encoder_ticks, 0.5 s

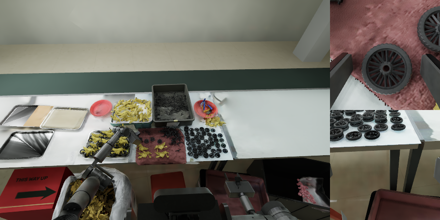R joints 60 -74 -76 -119 28 24 -6, 368 -422 77, 93 -1 -37, -3 -100 -3, 80. L joints -136 -87 130 -51 -45 60 31, 724 215 19, 31 -43 -85, -81 -59 0, 53. Camera -98 61 1214, 69 -4 -72, -5 -100 1
2736,1206,1180,698,2366,2317,1979,80,497,1056,3525,1471,1537,2734,2396,53

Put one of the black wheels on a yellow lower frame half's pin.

2736,1206,1180,698,2366,2317,1979,80,494,1054,3523,1479,1532,2731,2407,41
